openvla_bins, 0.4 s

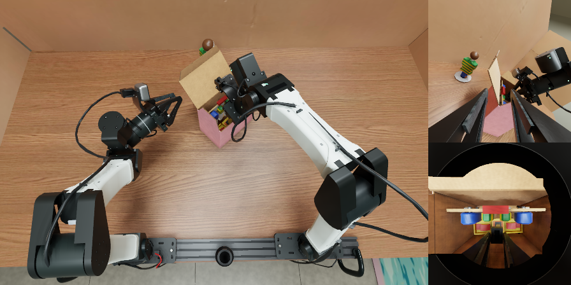R 58 -100 727, -27 4 96, 74 -63 23, 24. L -110 -122 652, 70 -67 25, 58 34 -74, 39. Camera 784, 0 -35 -94

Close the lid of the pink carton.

128 127 127 130 128 128 86 128 128 128 128 128 128 108
